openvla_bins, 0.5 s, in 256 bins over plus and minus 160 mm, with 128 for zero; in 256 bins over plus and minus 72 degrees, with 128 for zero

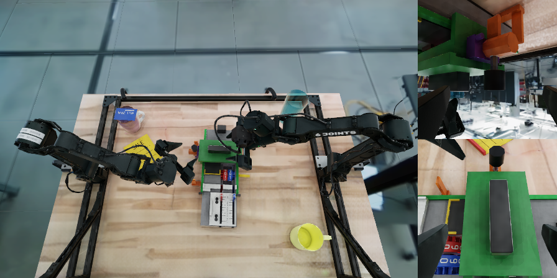R 74 32 853, -72 26 64, 5 -91 42, 81. L -78 49 869, 65 -35 68, -69 -64 33, 80. Camera 937, -1 -42 -91

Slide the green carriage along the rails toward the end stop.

121 127 137 128 130 128 254 128 128 128 128 128 128 255
